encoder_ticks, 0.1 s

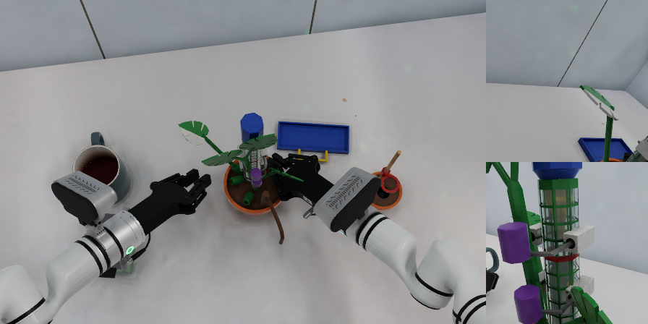R joints 15 113 -123 -52 -17 -20 40, 461 -71 64, 73 57 -37, 62 -79 0, 5. L joints -26 -93 150 62 -22 24 -56, 429 57 105, 58 -72 -37, -55 -69 47, 22. Camera 102 23 1030, 35 -4 -94, -11 -99 0
2224,3334,652,1459,1854,1820,2499,5,1756,990,3754,2757,1793,2327,1413,22

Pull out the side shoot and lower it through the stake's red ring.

2224,3334,652,1459,1854,1820,2499,0,1735,982,3763,2729,1793,2349,1401,23
